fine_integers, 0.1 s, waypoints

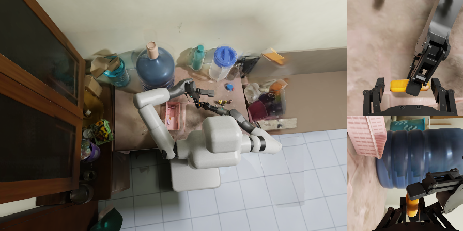R 360 -15 146, 48 88 -6, 3 5 100, 16. L 367 -15 151, -6 -36 -93, -99 14 1, 71. Camera -104 215 1419, 29 -3 -96, -8 -100 0
36017,-1521,14605,5148,20084,18877,1635,36693,-1519,15147,18594,-21360,3499,7101

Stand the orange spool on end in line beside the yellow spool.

35985,-1526,14498,5096,20048,18919,734,36802,146,19222,18553,-21389,3519,7240
